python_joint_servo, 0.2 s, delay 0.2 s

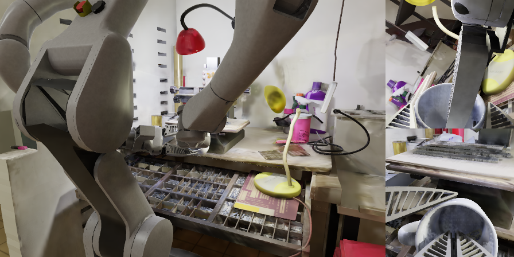R joints -110 -44 -32 -114 3 24 -28, 189 -79 73, 84 36 -41, 40 -92 0, 3. L joints 98 20 18 -94 80 -35 32, 180 -73 84, 63 -77 -9, -46 -27 -84, 83. Camera -619 -460 320, 88 43 -21, 43 -90 -1
right.servo_j([-1.916, -0.775, -0.557, -1.985, 0.044, 0.419, -0.494])
right.gripper.move(0.003)
left.servo_j([1.709, 0.357, 0.314, -1.643, 1.388, -0.616, 0.552])
left.gripper.move(0.083)

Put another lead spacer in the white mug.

right.servo_j([-1.916, -0.777, -0.557, -1.994, 0.049, 0.408, -0.493])
right.gripper.move(0.018)
left.gripper.move(0.043)
